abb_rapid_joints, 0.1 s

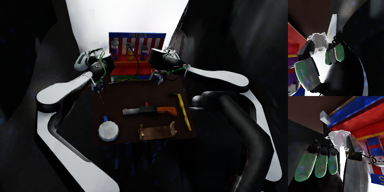R joints -8 -100 95 -56 -94 67, 578 -105 98, 80 34 -50, -27 94 20, 19, tips 46 94 67, 47 50 71, 21 76 6, 35 73 -11, 48 72 -25. L joints 17 -85 97 59 67 -64, 607 185 60, 60 -51 -61, 46 85 -26, 25, tips 32 -95 72, 31 -44 75, 20 -73 13, 36 -71 1, 49 -73 -16. Camera -34 159 800, 52 -20 -83, -16 -98 13
T_ROB_R: MoveAbsJ [-8.3,-99.7,95.3,-56.4,-93.7,66.7], vmax, fine, tool0;
T_ROB_R: g_MoveTo 18.6;
T_ROB_R: Set_thumb [45.9,93.6,66.9];
T_ROB_R: Set_index [47.1,50.1,70.9];
T_ROB_R: Set_middle [21.5,76.0,5.6];
T_ROB_R: Set_ring [34.6,73.5,-10.6];
T_ROB_R: Set_little [48.0,72.5,-25.0];
T_ROB_L: MoveAbsJ [17.1,-85.2,96.6,59.1,67.2,-63.9], vmax, fine, tool0;
T_ROB_L: g_MoveTo 24.7;
T_ROB_L: Set_thumb [31.6,-95.0,72.0];
T_ROB_L: Set_index [31.5,-43.7,75.0];
T_ROB_L: Set_middle [19.9,-73.1,13.3];
T_ROB_L: Set_ring [35.7,-71.5,1.3];
T_ROB_L: Set_little [48.9,-72.8,-15.9];

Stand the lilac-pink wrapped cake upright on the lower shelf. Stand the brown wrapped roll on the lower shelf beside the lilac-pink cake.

T_ROB_R: MoveAbsJ [-9.2,-101.0,97.3,-56.6,-92.1,66.9], vmax, fine, tool0;
T_ROB_R: g_MoveTo 0.0;
T_ROB_R: Set_thumb [45.9,93.7,66.9];
T_ROB_R: Set_index [47.1,49.9,71.0];
T_ROB_L: g_MoveTo 0.0;
T_ROB_L: Set_thumb [31.6,-95.2,72.0];
